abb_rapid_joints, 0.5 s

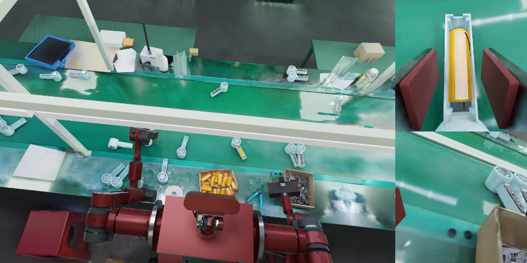R joints 71 -67 -82 -118 15 31 -10, 388 -435 105, 93 -2 -36, 11 -94 33, 92. L joints -106 -99 92 -100 4 82 8, 617 403 45, 57 -9 -82, -16 -99 0, 32. Camera -80 43 1406, 47 3 -88, 10 -99 2
T_ROB_R: MoveAbsJ [70.9,-66.6,-82.5,-117.9,14.7,31.2,-9.6], vmax, fine, tool0;
T_ROB_R: g_MoveTo 91.9;
T_ROB_L: MoveAbsJ [-106.2,-99.2,91.9,-99.9,4.4,81.8,8.3], vmax, fine, tool0;
T_ROB_L: g_MoveTo 32.2;

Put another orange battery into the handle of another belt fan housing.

T_ROB_L: MoveAbsJ [-108.5,-99.3,96.3,-108.4,3.3,95.6,12.0], vmax, fine, tool0;
T_ROB_L: g_MoveTo 31.4;
